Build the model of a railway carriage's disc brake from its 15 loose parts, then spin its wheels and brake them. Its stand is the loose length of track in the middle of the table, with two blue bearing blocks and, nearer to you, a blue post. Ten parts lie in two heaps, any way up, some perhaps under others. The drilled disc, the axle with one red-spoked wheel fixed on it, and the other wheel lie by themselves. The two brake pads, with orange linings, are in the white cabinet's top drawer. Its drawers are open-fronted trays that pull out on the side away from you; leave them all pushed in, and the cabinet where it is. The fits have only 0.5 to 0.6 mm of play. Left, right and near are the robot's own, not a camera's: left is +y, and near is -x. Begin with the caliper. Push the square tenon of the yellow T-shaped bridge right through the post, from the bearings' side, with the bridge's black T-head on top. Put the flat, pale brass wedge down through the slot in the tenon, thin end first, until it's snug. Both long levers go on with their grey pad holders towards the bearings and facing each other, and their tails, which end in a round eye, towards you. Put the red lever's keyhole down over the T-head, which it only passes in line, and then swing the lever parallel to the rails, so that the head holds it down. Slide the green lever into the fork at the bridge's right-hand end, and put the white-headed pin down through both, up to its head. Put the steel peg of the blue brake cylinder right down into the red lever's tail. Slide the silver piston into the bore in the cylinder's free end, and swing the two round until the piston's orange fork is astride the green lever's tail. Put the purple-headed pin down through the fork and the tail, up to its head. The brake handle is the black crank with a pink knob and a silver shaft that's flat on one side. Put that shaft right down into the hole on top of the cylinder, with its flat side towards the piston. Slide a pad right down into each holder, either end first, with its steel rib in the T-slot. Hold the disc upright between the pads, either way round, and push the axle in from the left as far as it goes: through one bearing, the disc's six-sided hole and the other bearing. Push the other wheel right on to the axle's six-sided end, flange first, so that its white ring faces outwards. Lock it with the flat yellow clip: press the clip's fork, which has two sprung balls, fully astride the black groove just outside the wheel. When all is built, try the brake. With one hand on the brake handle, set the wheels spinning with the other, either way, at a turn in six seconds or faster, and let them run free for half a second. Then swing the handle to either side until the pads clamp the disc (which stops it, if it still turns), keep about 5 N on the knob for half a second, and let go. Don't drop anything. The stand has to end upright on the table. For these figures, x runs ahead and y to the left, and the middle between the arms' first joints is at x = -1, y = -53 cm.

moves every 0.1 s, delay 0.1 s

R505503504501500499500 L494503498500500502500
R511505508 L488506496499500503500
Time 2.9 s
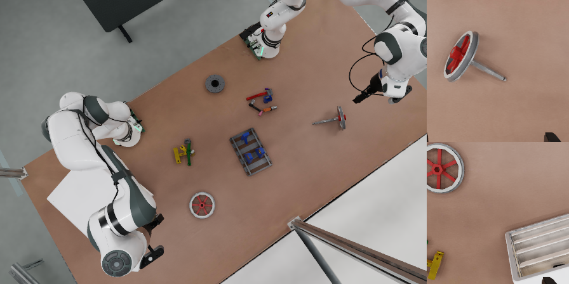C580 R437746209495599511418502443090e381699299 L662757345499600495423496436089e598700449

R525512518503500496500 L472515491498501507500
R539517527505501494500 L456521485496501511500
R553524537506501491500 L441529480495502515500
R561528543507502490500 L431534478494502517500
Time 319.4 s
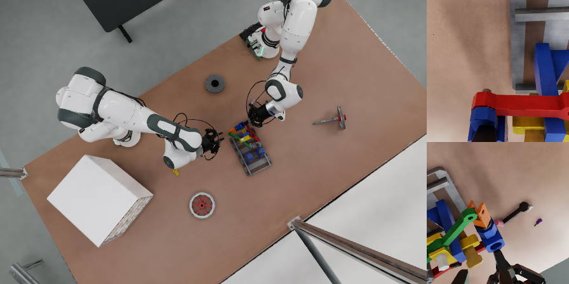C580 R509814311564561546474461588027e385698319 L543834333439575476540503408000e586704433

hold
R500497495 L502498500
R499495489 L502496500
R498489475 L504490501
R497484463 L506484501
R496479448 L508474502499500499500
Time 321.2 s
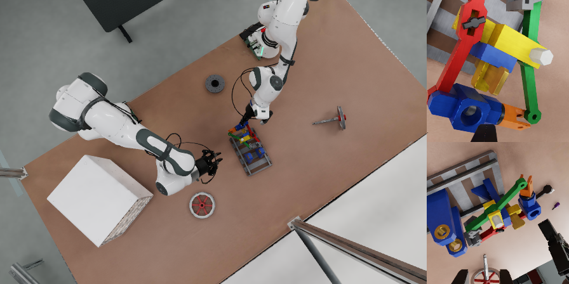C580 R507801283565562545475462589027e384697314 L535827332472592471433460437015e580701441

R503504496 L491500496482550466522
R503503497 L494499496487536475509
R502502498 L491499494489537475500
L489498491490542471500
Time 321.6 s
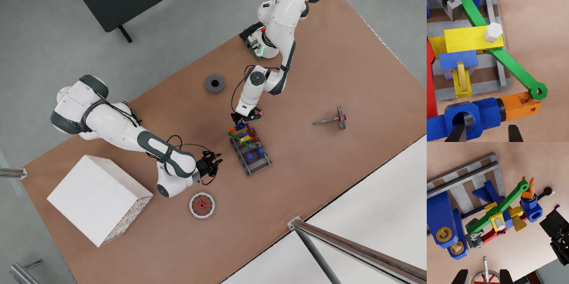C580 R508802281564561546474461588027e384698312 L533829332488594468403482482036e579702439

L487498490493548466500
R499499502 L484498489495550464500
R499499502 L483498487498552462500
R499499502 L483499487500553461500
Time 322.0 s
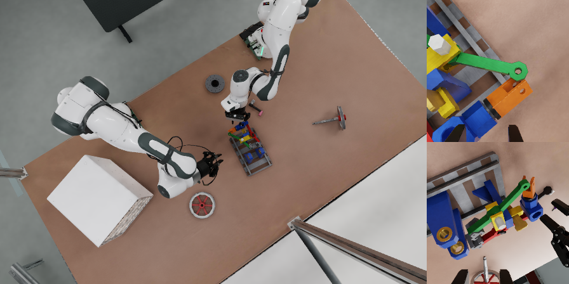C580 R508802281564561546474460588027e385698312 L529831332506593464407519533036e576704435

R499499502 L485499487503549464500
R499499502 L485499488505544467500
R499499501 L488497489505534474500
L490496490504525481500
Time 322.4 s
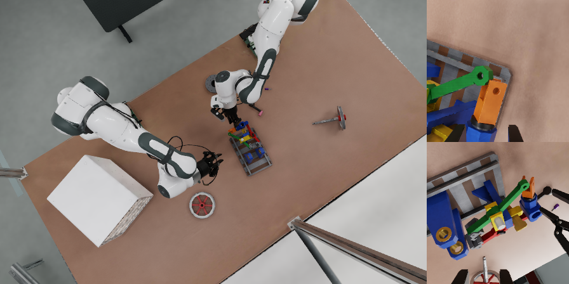C580 R508802282564561547474460588027e385698312 L525833330523590462447544572036e572707430

L493494492502515489500
L496492493500509494500
L498491494500505497500
L499490496499503498500
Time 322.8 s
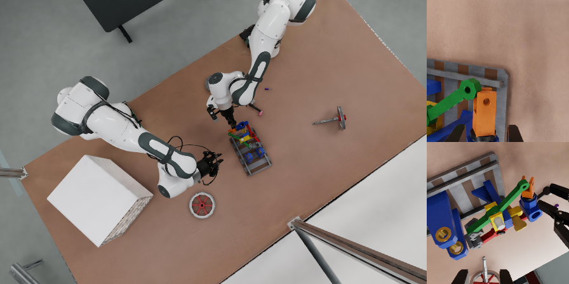C580 R508802282564561547474460588027e385698312 L524834329525589462456546577036e571708428

L499490496
L499490497
L499491498
L499493499
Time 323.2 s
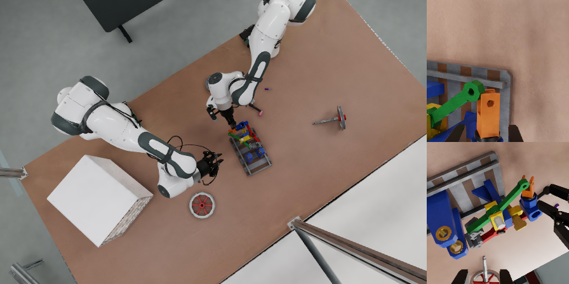C580 R508801281564561546474461588027e385698312 L523833328526588461458547578036e571708428

R498501500 L501495500
R498502501 L502496501
R498502501 L503497501
L503497501
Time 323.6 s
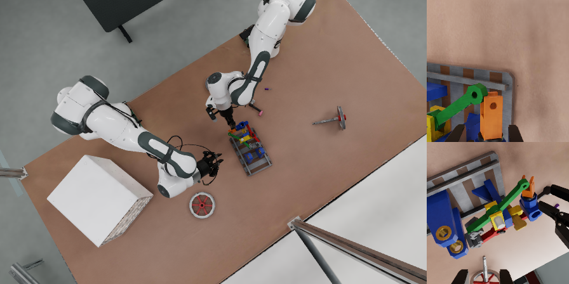C580 R508801282564561546474461588027e385698312 L523832328526588461458547578036e571708428

L503497501
L502497501
L502498502
L501500503
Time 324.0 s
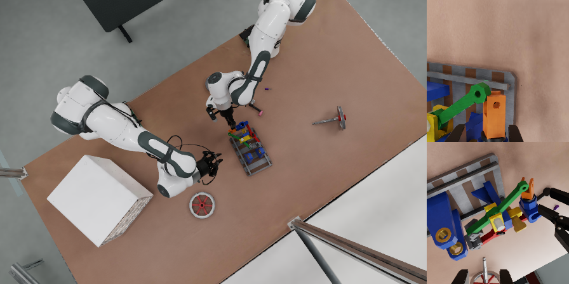C580 R508802282564562546474461588027e384698312 L524831327526588460458547578036e571708429

L501501503
L501502503
L501501503
hold
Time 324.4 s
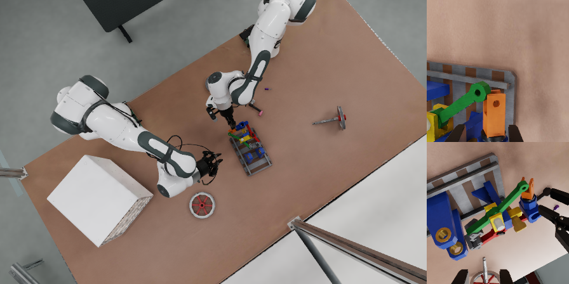C580 R508802282564562546474461588027e384698312 L524832328526588461459547578036e571708429

hold
hold
hold
hold
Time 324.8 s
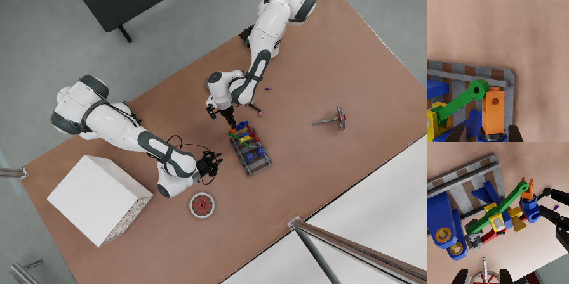C580 R508802282564562546474461588027e384698312 L524832328527588460459548578036e571708429

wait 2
L500503499
L500504498499500500500
L501509497497500499500
L502513495495500498500
L502518494494500497500
L502522492494500497500
L500525491496500498500
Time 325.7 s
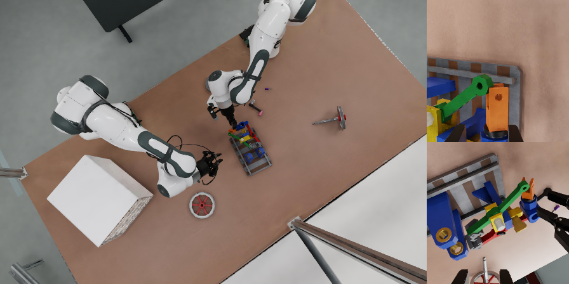C580 R508802282564562546474461588027e384698312 L526833328529584455462553575036e571708429

L499527489497500499500
L498525489
L497523488
L496518488
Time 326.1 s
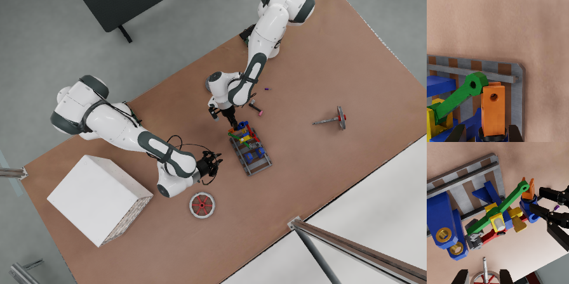C580 R508802282564562546474461588027e384698312 L528838327531583453463556575036e570709426

L494515488
L492512488
L491511489
L491510489
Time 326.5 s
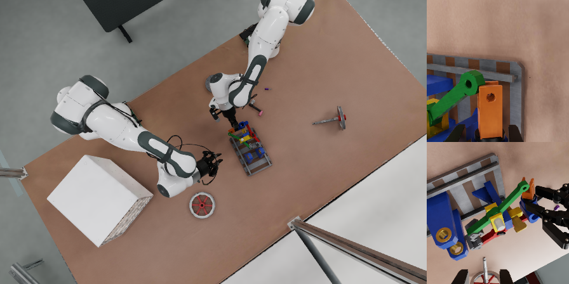C580 R508802282564562546474461588027e384698312 L529839327531583453463556575036e570710425

L491510489
L491510490
L492511490
L493510491
L495508494
L497504496
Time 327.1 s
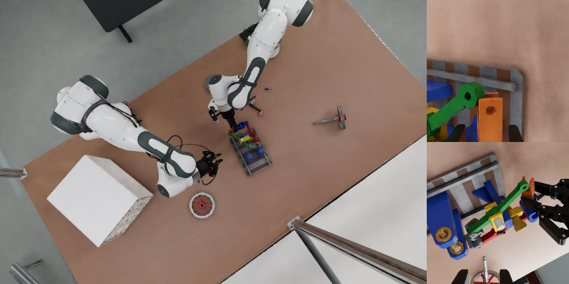C580 R508802282564561546474461588027e384698312 L527842324530583453463556574036e569712423

L499500498
L500497500
L501496501
L502497502
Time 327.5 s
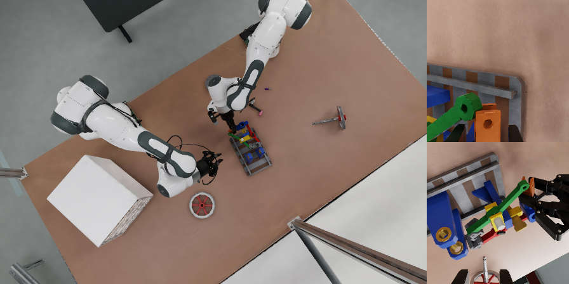C580 R508802282564561546474461588027e384698312 L526842323530583453462555574036e568713422

L502497502
L502497502
L502497502
L502497502
L502497502
L502497502
L502498502
L502498503
L502499503
L502500503
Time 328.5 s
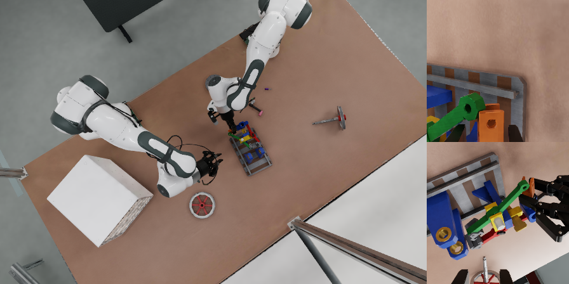C580 R508802282564561546474461588027e384698312 L527842324530583453462556574036e568713422

L501500502
hold
hold
hold
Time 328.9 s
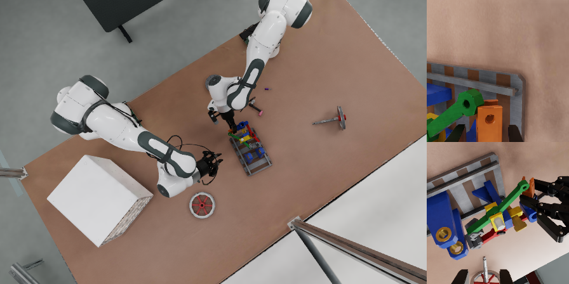C580 R508802282564561546474461588027e384698312 L527842324530583453462556574036e568712423

L500500500500500500463
L500500500500500500463
L500500500500500500465
L500500500500500500481
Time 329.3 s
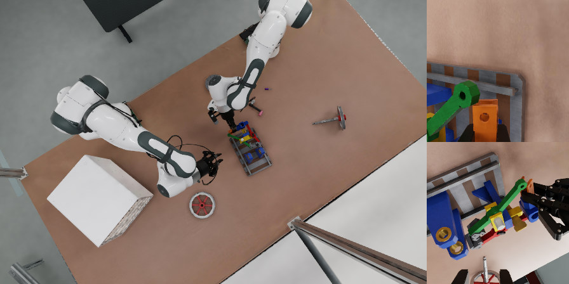C580 R508802282564561546474461588027e384698312 L527842324530583453463556574019e568712423

L500501500500500500481
L500501500500500500481
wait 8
L499500502502502502490
L499500503504504503490
L499499506507508505490
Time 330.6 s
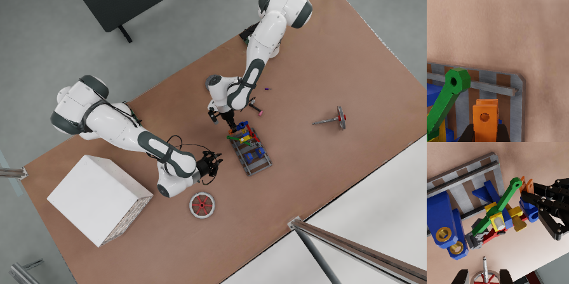C580 R508802282564561546474461588027e384698312 L527842324529583453463555574019e569712423

L498499510510511507490
L499498512513513508490
L500497514514513508490
L502497514515513507490
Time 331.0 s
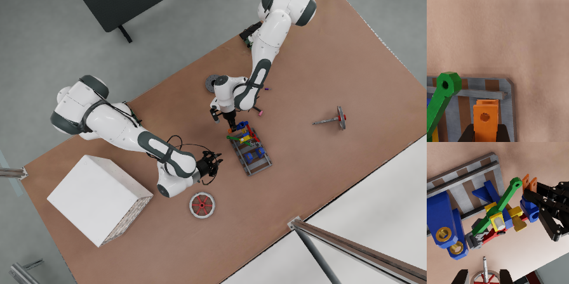C580 R508802282564561546474461588027e384698312 L526842326517589458468545583018e573711424

L503497515515513506490
L504497515516514506490
L504497515516514506490
L504496514516514506490
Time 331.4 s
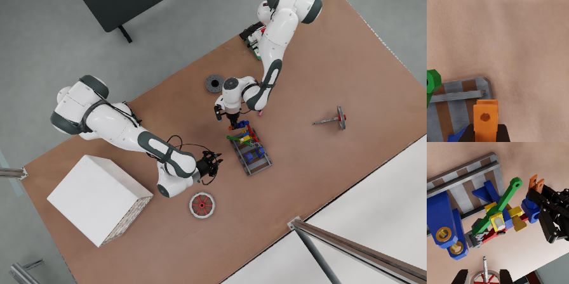C580 R508802282564561546474461588027e384698312 L527841330506596471478529593018e578709425

L505496514516513505490
L507496514516513504490
L509497514517513503490
L511498512515511502490
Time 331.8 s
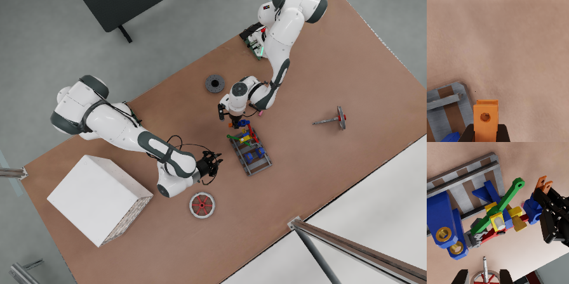C580 R508802282564561546474461588027e384698312 L527840334497599486492514599018e582709425

L512499510514509501490
L512501507511505500490
L511502504509503500490
L510503502507501500490
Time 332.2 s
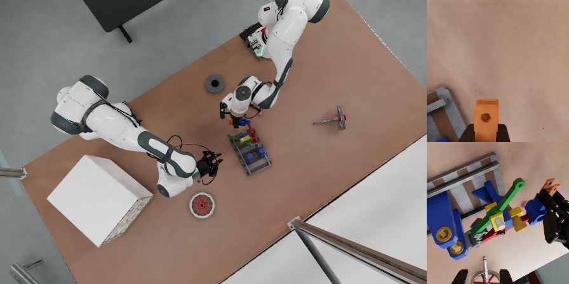C580 R508802282564561546474461588027e384698312 L527839336496600491498509600018e584709425

L510503501507500500490
L510503501506500500490
L510503501506500500490
L510503501506500500490
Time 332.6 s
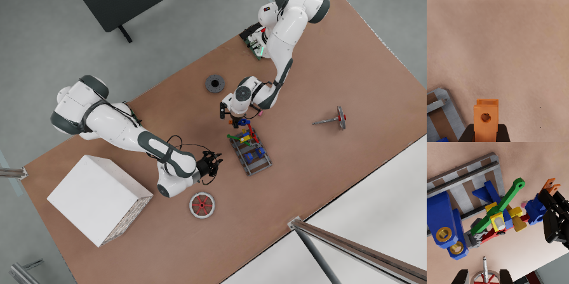C580 R508802282564561546474461588027e385698312 L527839336496600492498508600018e584709425

L510503501506500500490
R504509505499500500473 L510503501506499500490
R507518510499500500473 L510503501506499500490
R514535520500500500476 L510503501506499500490
R518548529500500500493 L510503501506499500490
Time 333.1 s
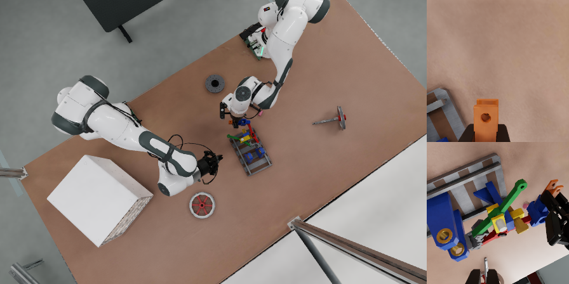C580 R510807285565562545475462589000e387699310 L527839336496600492499508600018e584709425

R522558534 L510503501506499500490
R524562536 L510503501506499500490
R526562535 L510503501506499500490
R528560534 L510503501506499500490
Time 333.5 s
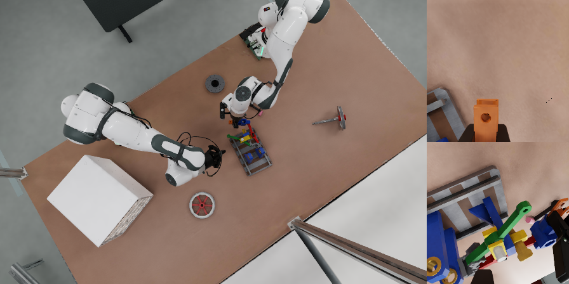C580 R513823295564563544475463589000e394702303 L527839336496600492499508600018e584709425

R530556531 L510503501506499500490
R531554530 L510503501506499500490
R528540526 L510503501506499500490
R524527523 L510503501506499500490
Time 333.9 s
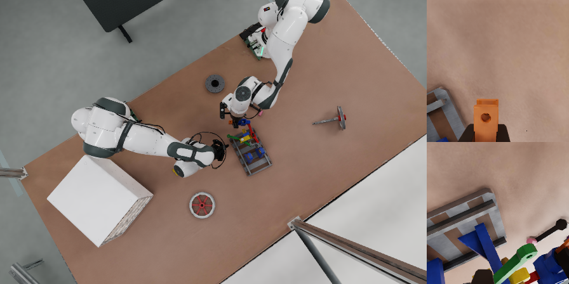C580 R520840306564562545474461589000e405710293 L527839336496600492499508600018e584709425

R520513517 L510503501506499500490
R516503513 L510503501506499500490
R512498509 L510503501506499500490
R509497507 L510503501506499500490
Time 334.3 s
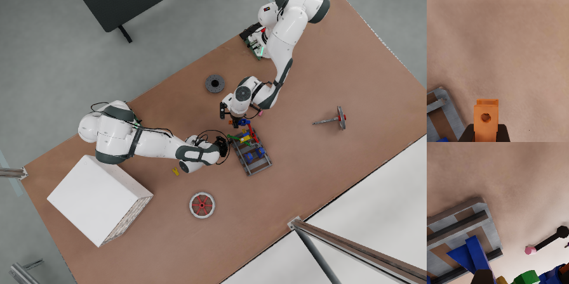C580 R523843310564562546475461588000e410714290 L527839336496600492499508600018e584709425

R508498508 L510503501506499500490
R508499509 L510503501506499500490
R508499511 L510503501506499500490
R509500512 L510503501506499500490
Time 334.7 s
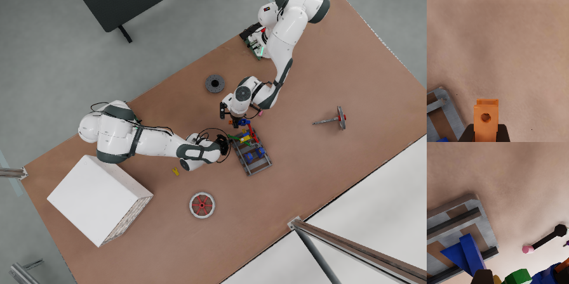C580 R523842312564562545475461589000e410714291 L527839336496600492499508600018e584709425

R511500512 L510503501506499500490
R512500514 L510503501506499500490
R513500517 L510503501506499500490
R515500519 L509503500506499501490
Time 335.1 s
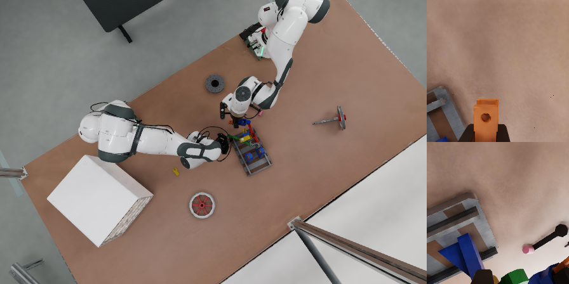C580 R524842313564563544476462589000e411714291 L528840336497600492498508600018e584709425

R516500520 L508502500505500501490
R517500521 L506502499505500501490
R515500520 L504502499504500501490
R512499518 L502501498503500501490
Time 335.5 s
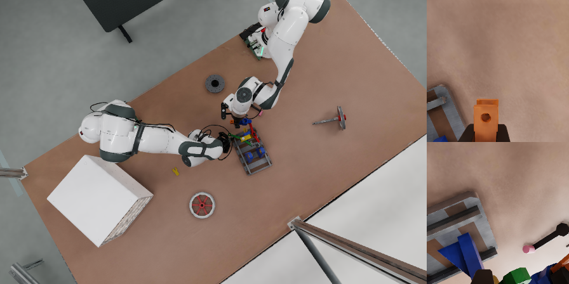C580 R526842314565563543476463590000e412714291 L530840337497600495497505600018e585709425

R506496513502498499500 L500501497
R500492509502498499500 L499501497
R489482502502498499500e486485515 L499501497
R479473494502498499500e474476522 L499501497
